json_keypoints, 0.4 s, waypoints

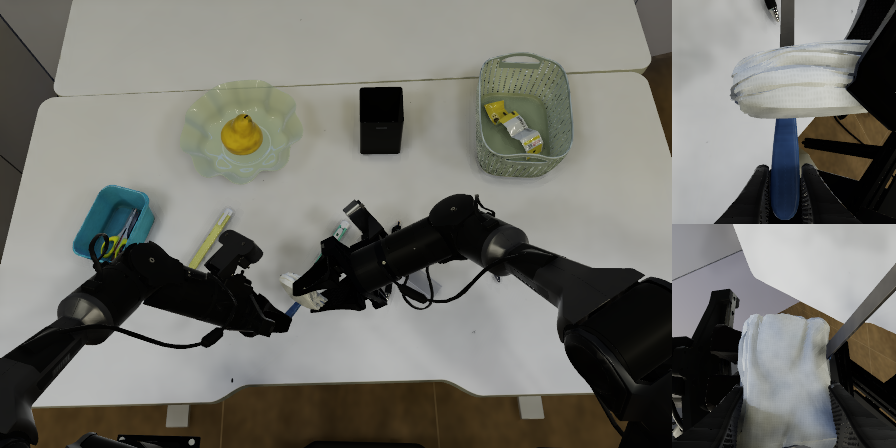R 225 77 166, -29 87 -41, -26 -48 -84, 37. L 196 124 137, -2 -63 -77, -49 -67 56, 14. Camera 8 1 887, 41 6 -91, 4 -100 -5
{"right": {"points": [260.2, -26.6, 215.2, 232.7, 91.0, 190.2, 218.2, 63.7, 142.5]}, "left": {"points": [199.0, 199.8, 229.6, 188.0, 112.4, 146.4, 204.5, 134.8, 127.5]}}

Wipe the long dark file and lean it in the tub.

{"right": {"points": [275.5, -41.8, 211.1, 248.4, 67.9, 169.7, 242.6, 58.4, 153.1]}, "left": {"points": [199.8, 199.8, 230.3, 193.7, 116.5, 143.6, 203.6, 129.9, 132.4]}}
